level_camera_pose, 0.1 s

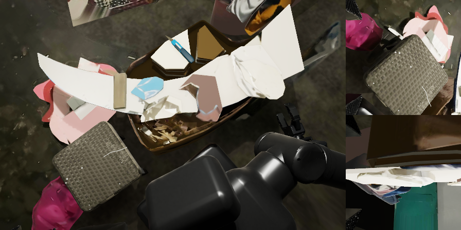R 490 1088 289, -26 20 94, -10 -98 18, 82. L -465 939 -190, 3 87 50, 100 1 -7, 82. Camera 1142, 0 98 22, 100 0 0
R622772322474520594490402518082 L384735202503587550600501493082

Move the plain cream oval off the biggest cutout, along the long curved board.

R622772324474520595490402518082
